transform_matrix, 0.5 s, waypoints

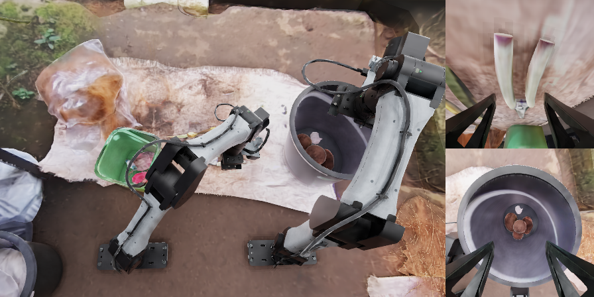R 313 -358 289, 25 -12 -96, -41 -91 1, 81. L 303 -55 16, -3 25 -97, -100 -10 1, 77. Camera 22 -28 850, 35 -3 -94, -2 -100 2
right matrix: 0.877 -0.410 0.251 0.313 -0.393 -0.912 -0.120 -0.358 0.278 0.006 -0.961 0.289; gripper: 0.081
left matrix: 0.094 -0.995 -0.032 0.303 -0.962 -0.099 0.253 -0.055 -0.255 0.007 -0.967 0.016; gripper: 0.077

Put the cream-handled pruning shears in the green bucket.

right matrix: 0.877 -0.410 0.248 0.313 -0.392 -0.912 -0.123 -0.358 0.277 0.011 -0.961 0.290; gripper: 0.082
left matrix: 0.090 -0.995 -0.030 0.300 -0.963 -0.095 0.252 -0.055 -0.254 0.006 -0.967 0.018; gripper: 0.006
